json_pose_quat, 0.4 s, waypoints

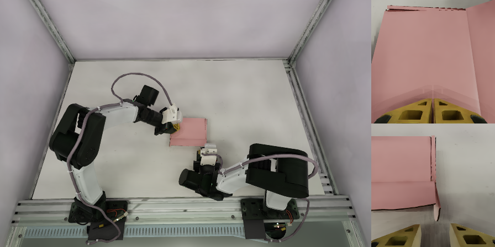R 216 -92 32, 92 -6 -38, -6 -100 1, 21. L 311 24 56, -4 -76 -65, -100 4 2, 0. Camera -112 -5 852, 49 -1 -87, -2 -100 0
{"right": {"position": [0.216, -0.092, 0.032], "rotation": [0.021, 0.831, -0.019, 0.555], "gripper": 0.021}, "left": {"position": [0.311, 0.024, 0.056], "rotation": [0.307, 0.632, -0.653, 0.284], "gripper": 0.000}}

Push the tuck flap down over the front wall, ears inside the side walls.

{"right": {"position": [0.203, -0.095, 0.046], "rotation": [0.015, 0.826, -0.032, 0.563], "gripper": 0.022}, "left": {"rotation": [0.307, 0.631, -0.653, 0.285]}}
